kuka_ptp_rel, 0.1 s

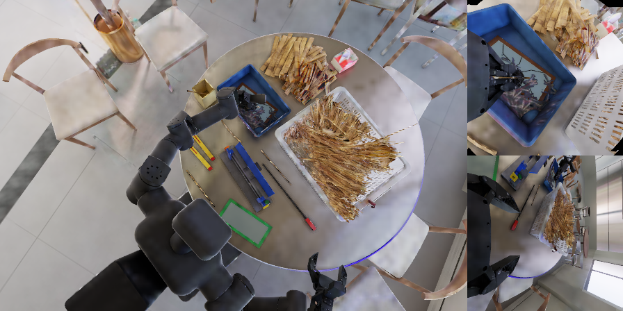R joints 13 -11 -45 -133 17 51 80, 383 -428 263, 76 34 -56, 40 -91 0, 108. L joints -45 29 -35 -53 -10 39 -46, 623 350 58, 42 -15 -89, -67 -72 -19, 5. Camera 182 -24 1450, 13 16 -98, 78 -62 0

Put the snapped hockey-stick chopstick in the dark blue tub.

L: PTP_REL {A1 0.19, A2 0.15, A3 0.04, A4 -0.34, A5 0.04, A6 0.03, A7 0.00}
L: GRIP(29.6)
